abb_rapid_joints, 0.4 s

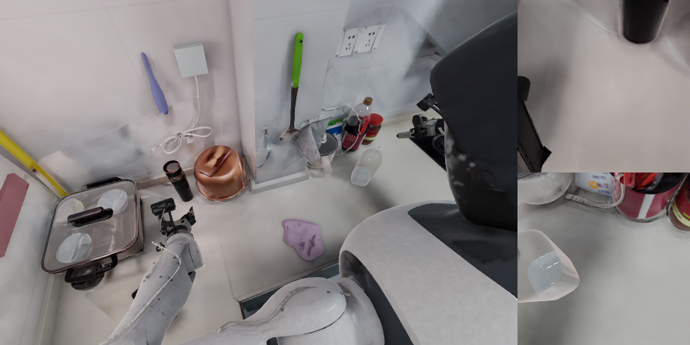R joints -78 -44 124 -105 -22 -28 79, 455 -449 488, 75 31 -58, 38 -92 -1, 121. L joints 53 -6 -21 -101 -2 18 15, 474 483 333, 88 8 -46, 9 -100 0, 95. Camera 18 320 1071, 58 -20 -79, -34 -94 -1
T_ROB_R: MoveAbsJ [-78.3,-44.5,123.5,-105.4,-22.3,-27.7,78.8], vmax, fine, tool0;
T_ROB_R: g_MoveTo 120.6;
T_ROB_L: MoveAbsJ [53.0,-5.7,-21.0,-100.8,-2.3,18.4,14.6], vmax, fine, tool0;
T_ROB_L: g_MoveTo 95.5;

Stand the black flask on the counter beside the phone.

T_ROB_L: MoveAbsJ [50.0,-13.3,-28.2,-92.9,5.8,13.2,10.8], vmax, fine, tool0;
T_ROB_L: g_MoveTo 95.9;
